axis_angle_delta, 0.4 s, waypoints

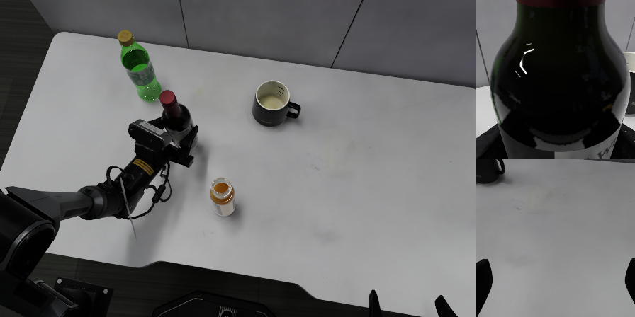R 119 -301 226, 86 7 -51, 10 -100 2, 99. L 407 161 132, 91 -32 -27, -34 -94 -1, 61. Camera 99 -23 864, 33 6 -94, 17 -98 0

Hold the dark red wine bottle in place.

left position: 0.3 0.0 0.7; rotation: -0.61 -0.67 0.42 1.2; gripper: 2.0
